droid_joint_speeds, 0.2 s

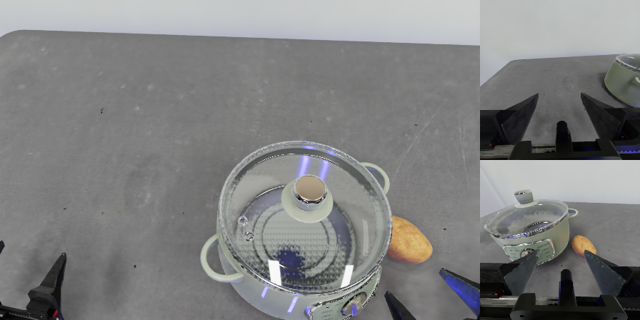R joints -17 26 8 -9 -40 -13, 237 -260 114, 83 41 -38, 40 -91 -11, 88. L joints -18 14 5 -6 -12 -2, 243 251 135, 95 -13 -29, -14 -99 -1, 88. Camera 75 -35 606, 58 3 -81, 5 -100 0

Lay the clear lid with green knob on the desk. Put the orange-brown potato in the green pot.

[-0.66, 2.14, 1.20, -1.00, -0.63, -1.96, 0.00, -1.04, 1.33, 0.66, 0.28, -0.44, -0.13, 0.08]
